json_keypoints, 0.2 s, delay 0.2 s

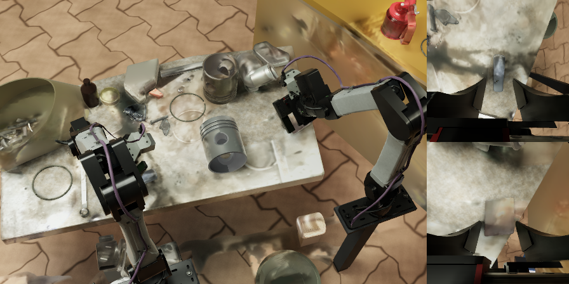R 347 -236 22, 63 7 -77, 23 -97 9, 87. L 308 277 48, 7 -64 -77, -99 -13 2, 66. Camera -417 322 1273, 51 -20 -84, -35 -94 1
{"right": {"points": [271.4, -244.5, 115.0, 334.8, -183.7, 17.3, 359.5, -287.3, 27.5]}, "left": {"points": [299.6, 353.5, 139.6, 265.0, 271.1, 48.6, 350.3, 282.6, 46.6]}}

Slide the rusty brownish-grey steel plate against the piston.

{"right": {"points": [274.2, -243.9, 113.7, 339.1, -182.5, 17.3, 363.7, -286.2, 27.2]}, "left": {"points": [299.6, 353.5, 139.6, 265.5, 271.2, 48.6, 349.9, 282.6, 46.6]}}
